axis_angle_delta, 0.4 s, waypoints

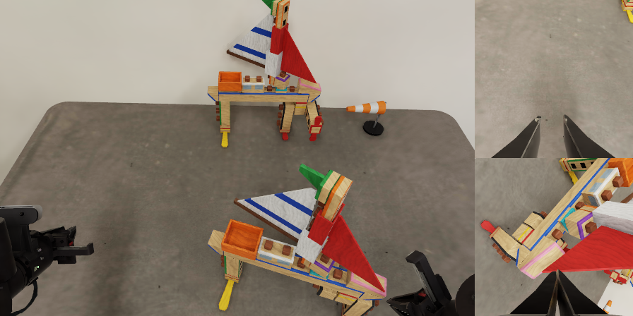R 134 -206 274, 50 28 -82, 68 45 58, 0. L 271 323 181, 78 -3 -62, 1 -100 6, 19. Camera 6 11 716, 65 0 -76, 2 -100 1

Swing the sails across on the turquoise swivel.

right position: 0.2 0.3 0.2; rotation: 0.89 -0.44 0.08 1.0
left position: 0.0 0.0 0.0; gripper: 1.9
